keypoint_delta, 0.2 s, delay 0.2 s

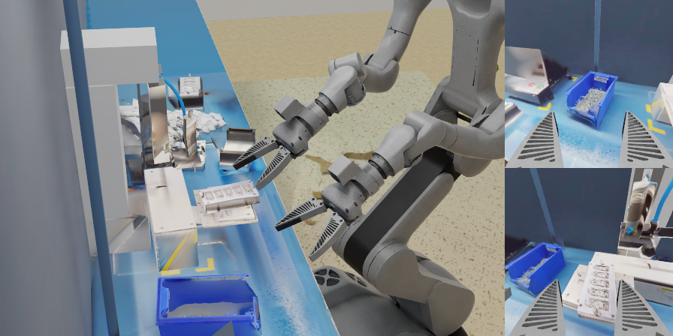R -9 919 1486, -74 52 -44, -49 4 87, 102. L 97 957 1268, -75 46 -48, -53 1 85, 119. Base. Camera 1143, 0 52 86, 100 0 0

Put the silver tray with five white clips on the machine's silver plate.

R502500499503501495497500502 L500500500 B500500500
